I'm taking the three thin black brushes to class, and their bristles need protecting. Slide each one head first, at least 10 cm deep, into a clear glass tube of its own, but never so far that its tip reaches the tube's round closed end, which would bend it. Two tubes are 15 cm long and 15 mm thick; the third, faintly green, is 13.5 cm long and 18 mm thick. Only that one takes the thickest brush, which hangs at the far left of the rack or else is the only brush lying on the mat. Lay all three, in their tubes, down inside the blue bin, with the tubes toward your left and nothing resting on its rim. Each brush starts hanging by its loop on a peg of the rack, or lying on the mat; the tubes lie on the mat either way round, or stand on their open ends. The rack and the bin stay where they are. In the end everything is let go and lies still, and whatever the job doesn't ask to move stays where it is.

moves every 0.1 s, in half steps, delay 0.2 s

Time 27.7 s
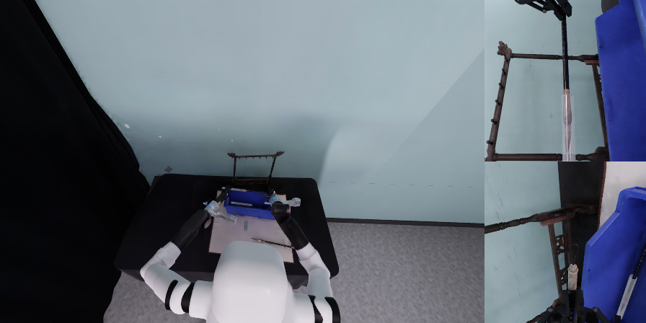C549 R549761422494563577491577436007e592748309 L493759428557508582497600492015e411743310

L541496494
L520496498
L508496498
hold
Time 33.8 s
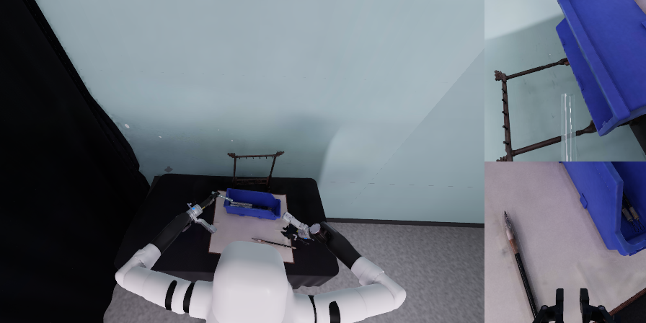C549 R570790371452581534550494586018e636709283 L470759420566511574475597508018e395727303

R510502457483468474500 L467498550486486473490
R497496493497492493500e496508507 L489496519497494493490
Re499510497 L498496503
R496504495 L499494502
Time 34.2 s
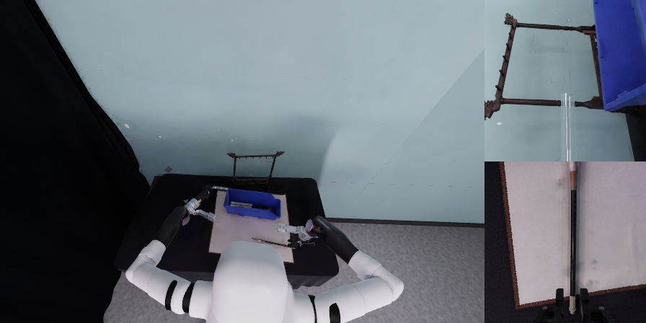C549 R577793357470595507522499598018e635707287 L461760432559508581499600491018e400732307

R498504496 L499496502
L497496501
hold
hold
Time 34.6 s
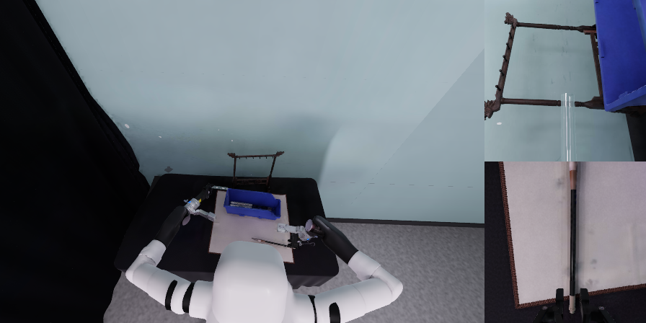C549 R576793357470595507522500597018e635708287 L461759432558508581499600491018e400732307

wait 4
R501524503
R502550504
R503564502
R504566500
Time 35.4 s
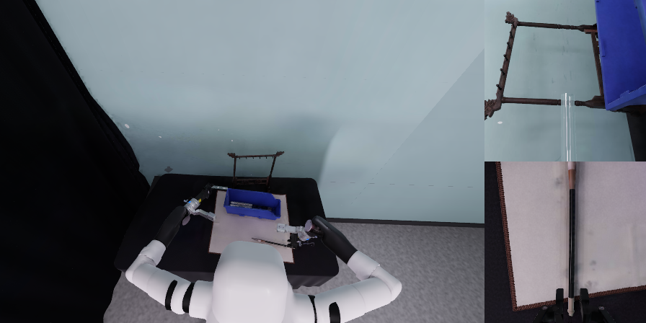C549 R576797358470595507522499597018e634709288 L461759432558508581499600492018e400732307

R500552500
R495536497
R494520499
R497514498
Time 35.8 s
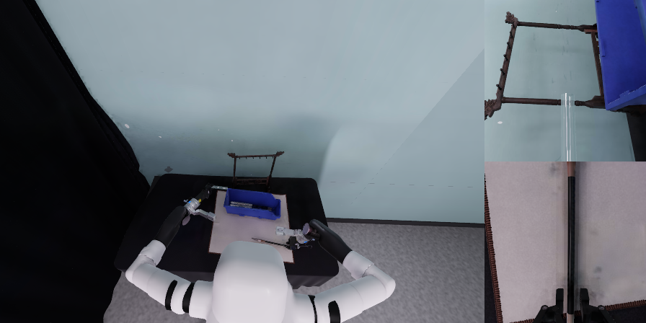C549 R576807358470595507522500597018e633713290 L461759432558508581499600492018e400732307

R500510500500500500493
R500508500500500500493
R502504501500500500484
R503504499500500500487
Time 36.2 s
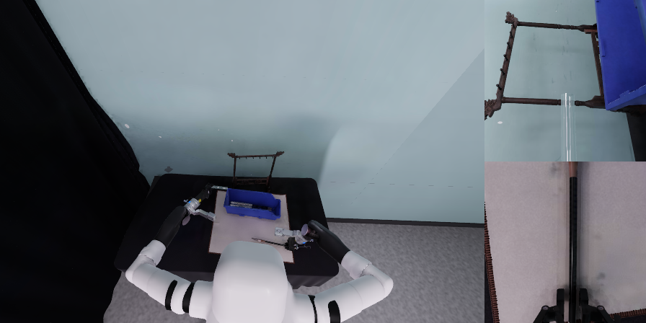C549 R575809358470595507522500597015e632714291 L461759432558508581499600492018e400732307

R503502499500500500493
R501502498500500500494
R503502499500500500494
R503472499
R503442499
R479412539518498497494
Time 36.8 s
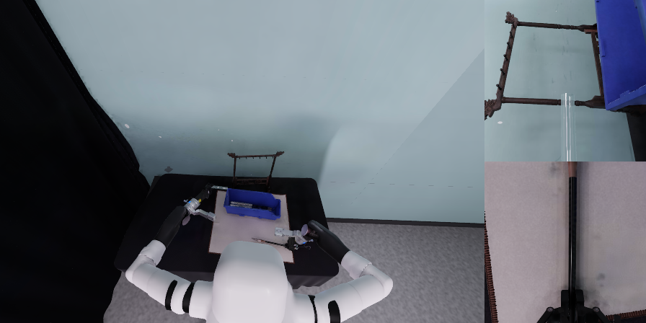C549 R576808357470595506522501597008e633713291 L461759432558508581499600492018e400732307

R461400572536496494494
R448396583543494495494
R450398584541496494494
R450406591541496494494
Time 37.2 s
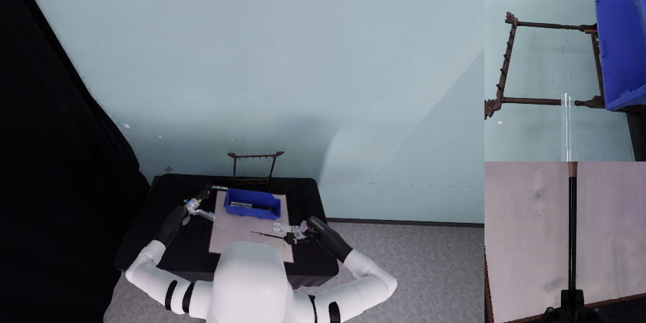C549 R570790368473593524520482596007e633710292 L461759432558508581499600492018e400732307

R447412596541494494494
R450424603539494493494
R450430610541494494494
R455440618540496496494e463526555 L515502498
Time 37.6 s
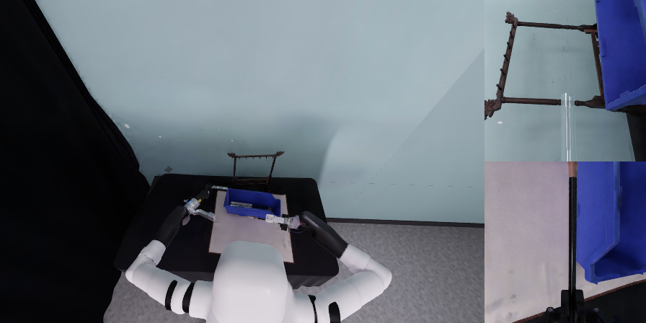C549 R562776385477586546517457589007e631710297 L461759432558508581499600492018e400732307

R457448619538496495494e457528556 L531502495
R455458618538496495494 L543504491
R455460618538496495494 L544506489
R473476568521498496494 L527506493
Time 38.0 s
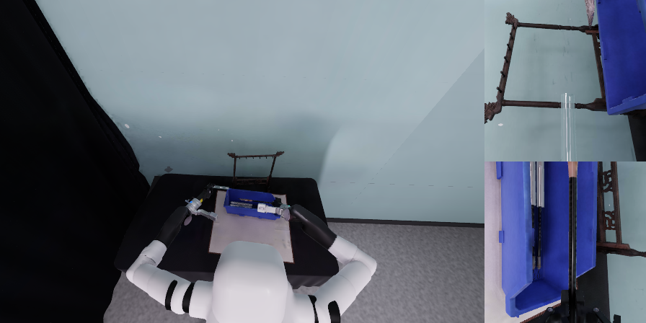C549 R554764409479570568511432573007e624714307 L464758432558507581499600492018e400733307

R489492519 L514506497
R499496502 L505504499
L503504499
L503504499
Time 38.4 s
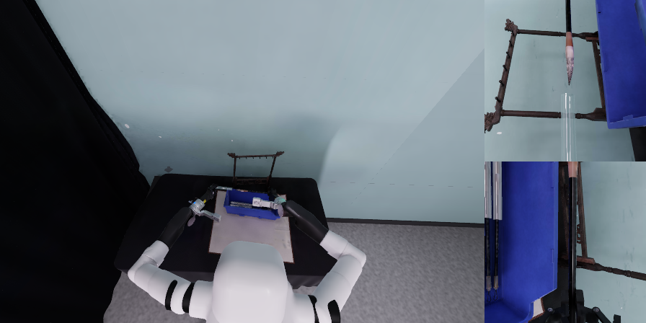C549 R549760420479561576509424564007e618716313 L468759431558507581499600492018e401734307

L504504498
L504502498
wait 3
L507502500
L514504499499498497490
L535502495
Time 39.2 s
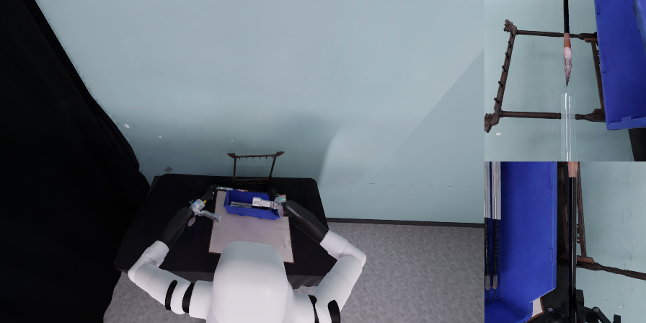C549 R549760420480561576509423564007e618716314 L469759431558508581499600492018e402735307

L551500493
L566498491
L572496492
L581494490
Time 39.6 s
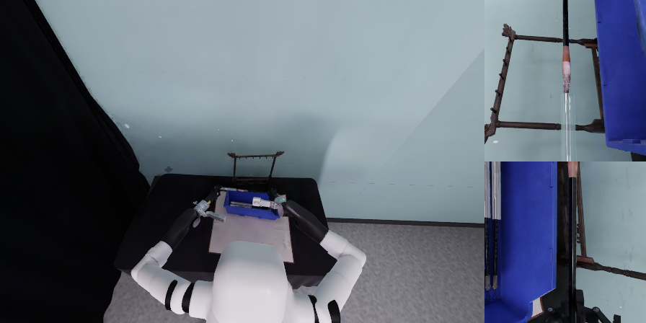C549 R549760420479561576509423564007e618716313 L478760430557508582500600491018e405737308

L582494488
R488500497 L587492482501506498490
R478498494501494503494 L589492479502508497490
L544494496
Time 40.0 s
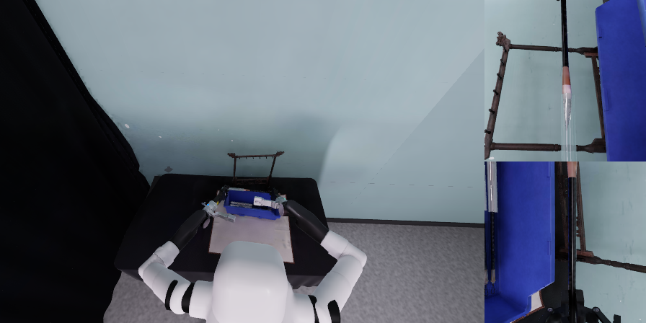C549 R550760421480561576509423564007e618716313 L493760428558507581500600491018e410741310

L535496495
L517496499
L506496501
L499496502
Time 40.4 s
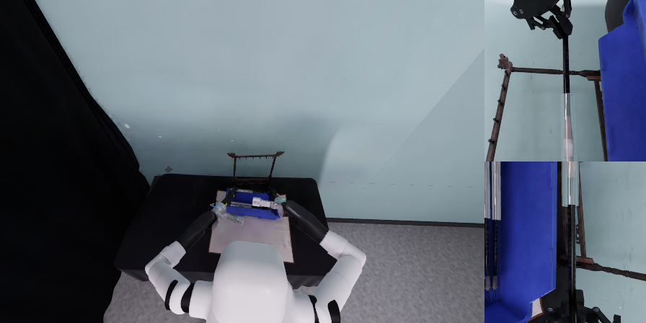C549 R549760420479561576509423564007e618716314 L500760427558507581500600492018e413743312

L499496502
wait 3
L499498502500500500522
L499498502500500500522
L499500502500500500518
hold
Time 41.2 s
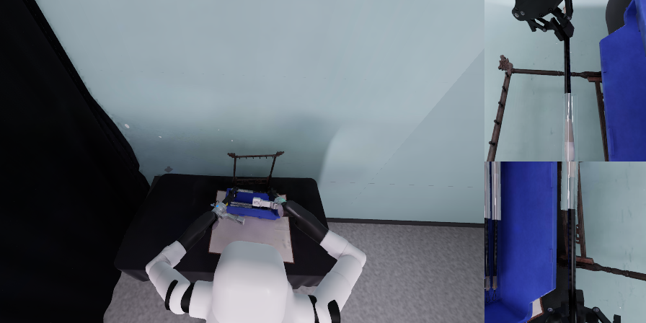C549 R549760420479561576509423564007e618716313 L500759427558507581500600492034e414743312

hold
hold
hold
L485500467
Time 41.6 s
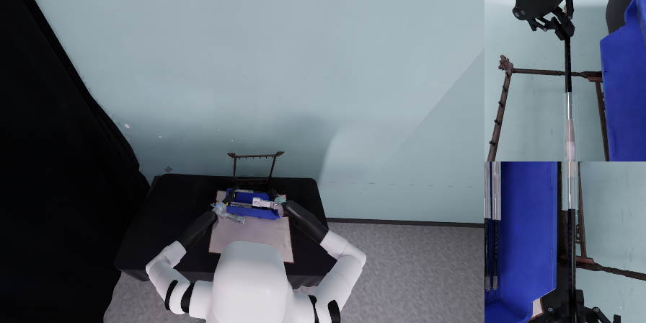C549 R549760420479561576509423564007e618716314 L500759427558507581500600492038e412743310

L467498434
R496524500478498506494 L432500446
R492546498455498508494 L409498473
R494544506453498509494 L395496489
R491544507453498509494 L396496487
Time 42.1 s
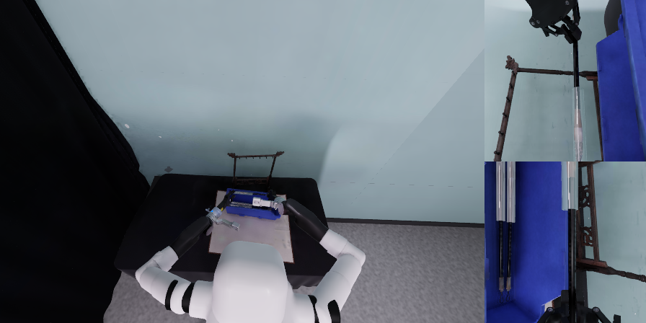C549 R548765419477570568510432573007e616716316 L491758418558506581501600492038e405739304

R494578494438496507494 L396498487
R493604484423492508494 L396496487
R496616491443496506494 L437502493
R497620498464502502494 L478506498
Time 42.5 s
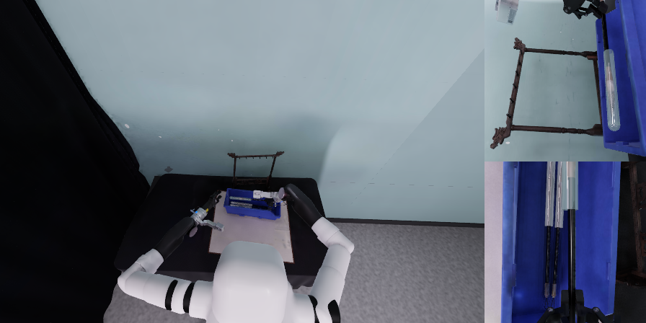C549 R546782416468591524508477597007e602714327 L468756416558506581501600492038e394730298

R495600492479502499494 L499504497
R494572494494502499494
R498544499
R499534497
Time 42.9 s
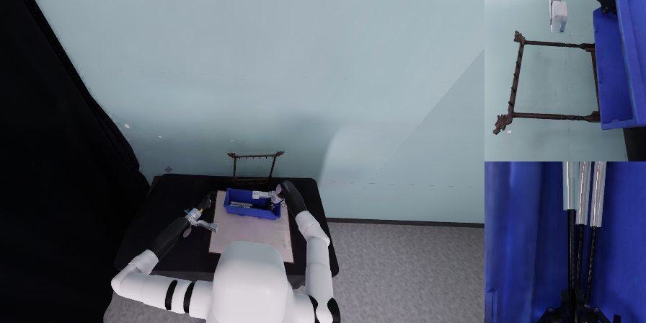C549 R546799416467594510509493599007e585717334 L466756416558506581500600492038e392727296

R500518500498500499514
R499508497498500499513
R501502498500500500510
hold
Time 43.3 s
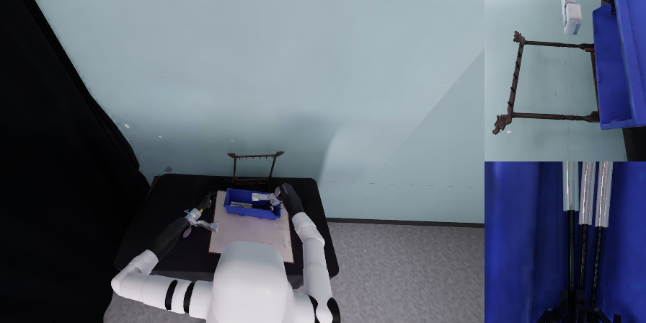C549 R545805415467594510509493599017e581719334 L465757415558507581500600492038e392727296

hold
hold
hold
hold
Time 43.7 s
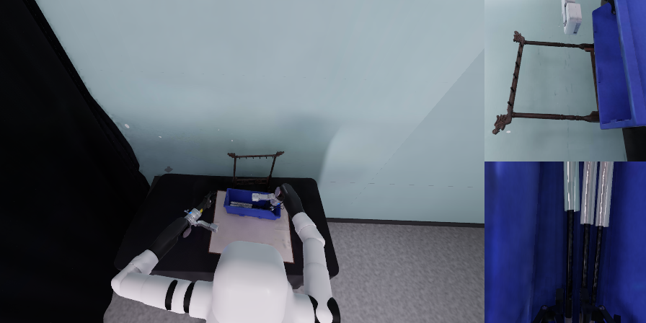C549 R545805415467594510509493599019e582719334 L465757415558507581500600492038e392727296

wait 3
R502460501
R503420499
R506384510514500499500
R507372516527500498500
R508374521550502495500
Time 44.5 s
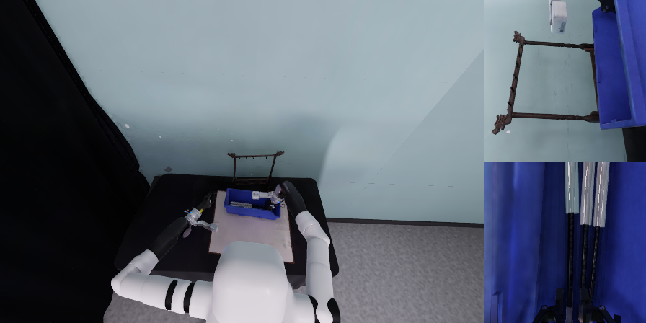C549 R546795415467594511510492599019e589716333 L465757415558507581500600492038e392727296

R506420517541502497500
R505420508550502495500
R560428482555504493500
R603436440550498495500
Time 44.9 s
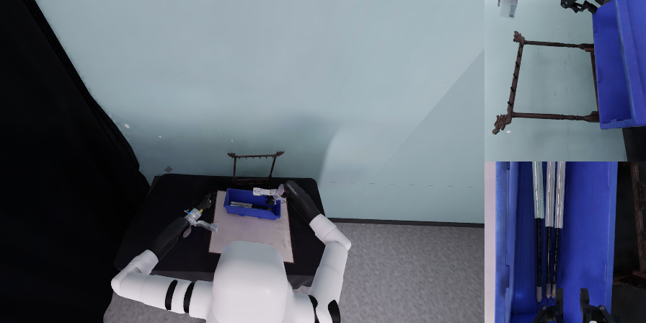C549 R547774420471587539511462592019e607711325 L465757415558507581500600492038e392727296

R588478455525502497500
R528498477
R496500495
hold
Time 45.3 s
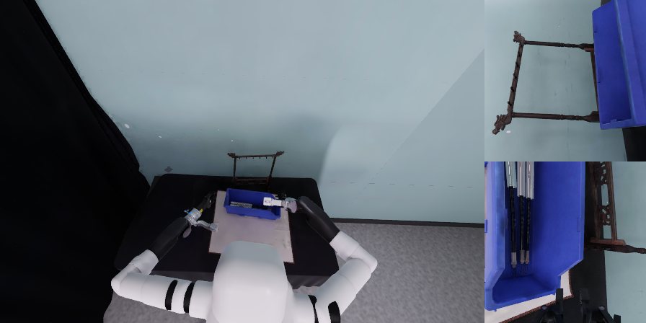C549 R561764413474574562511438578019e624712308 L465757415558507581500600492038e392727296

hold
hold
hold
hold
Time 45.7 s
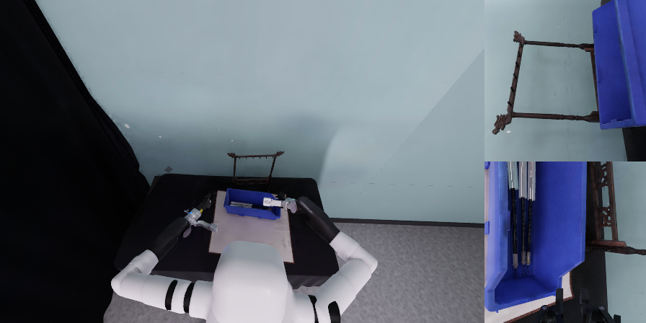C549 R561764413474574562511438578019e624712308 L465757415558507581500600492038e392727296

hold
hold
hold
hold
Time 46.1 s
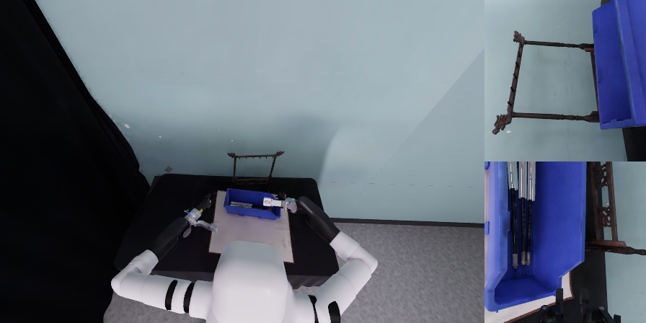C549 R560764413474574562511438578019e624712308 L465757415558507581500600492038e392727296

hold
hold
hold
hold
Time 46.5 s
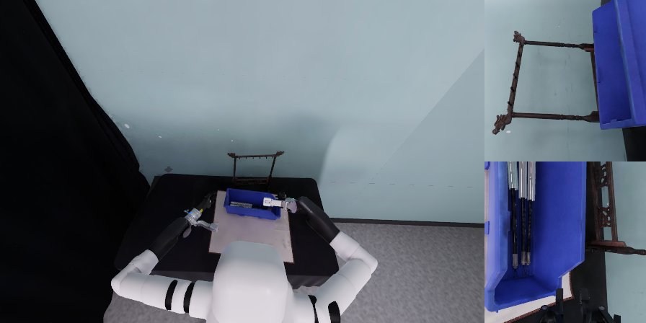C549 R560764413474574562511438578019e624712308 L465757415558507581500600492038e392727296

done
